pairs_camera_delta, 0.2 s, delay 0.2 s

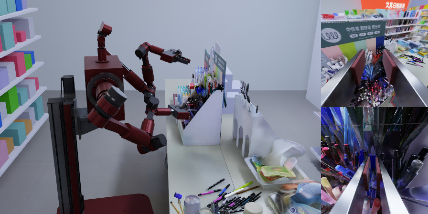R 207 30 2157, 93 1 37, 35 29 -89, 9. L 163 -278 2157, 88 37 -29, -41 31 -85, 29. Base. Camera 958, 0 -94 -34

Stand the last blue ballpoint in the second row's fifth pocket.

R: grip=+40 | L: position x=+0 y=+0 z=+0 rotation rx=+0.0 ry=+0.1 rz=+0.0 grip=-1 | base forward=+0 left=+0 turn_left=+0.0
